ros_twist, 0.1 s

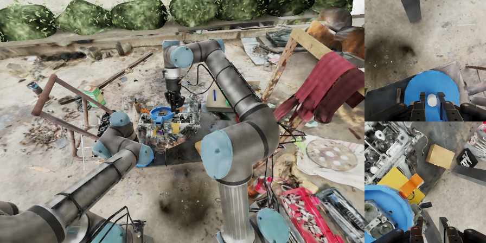R 515 28 334, -39 2 -92, -73 -61 30, 28. L 406 263 119, 0 0 -100, 34 94 0, 21. Camera -43 26 924, 63 -4 -77, -8 -100 -2

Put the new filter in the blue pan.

right_twist: {linear: {x: -0.019, y: -0.024, z: 0.005}, angular: {x: 0.00, y: 0.00, z: 0.00}}
right_gripper: {position: 0.028}
left_twist: {linear: {x: 0.000, y: 0.000, z: 0.000}, angular: {x: 0.00, y: 0.00, z: 0.00}}
left_gripper: {position: 0.020}
